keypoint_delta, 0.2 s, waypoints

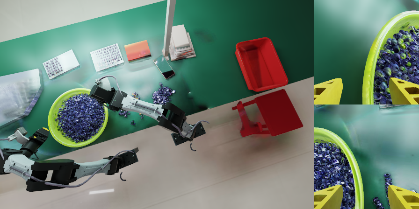R -298 792 230, -53 74 40, 82 34 45, 48. L -635 825 14, -7 71 70, 74 -44 51, 49. Camera 956, 0 98 21, 100 0 0

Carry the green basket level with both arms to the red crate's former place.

R485507497493496495500502500 L501496500494500499501496504
